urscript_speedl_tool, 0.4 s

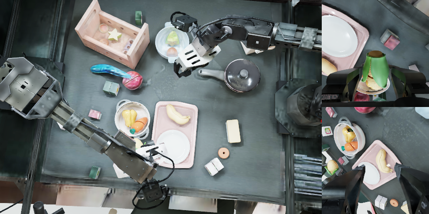R 70 767 264, -45 87 -21, 71 49 51, 46. L -57 846 42, -10 97 22, -93 -1 -37, 46. Camera 939, 1 98 21, 100 -1 0

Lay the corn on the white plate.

speedl(in_tool([0.000, 0.000, 0.000, 0.00, 0.00, 0.00]), a=5) # right
rq_move(67) # right
speedl(in_tool([0.036, -0.111, 0.010, 0.03, 0.01, 0.16]), a=5) # left
rq_move(113) # left
